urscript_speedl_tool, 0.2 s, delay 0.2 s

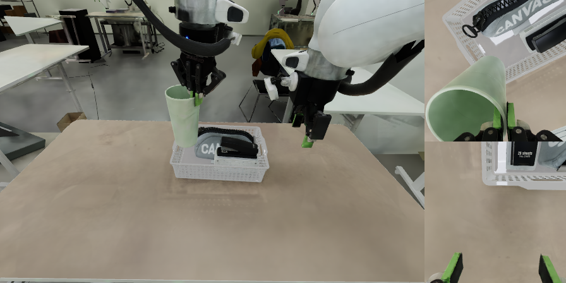R 238 312 416, 0 100 0, 6 0 100, 82. L -35 224 440, -7 100 5, 85 8 -52, 5. Camera 485, 1 63 78, 100 -2 0

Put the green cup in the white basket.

speedl(in_tool([-0.001, 0.002, 0.000, 0.00, 0.00, 0.00]), a=5) # right
rq_move(1) # right
speedl(in_tool([0.018, 0.020, -0.002, 0.00, 0.00, 0.00]), a=5) # left
rq_move(255) # left
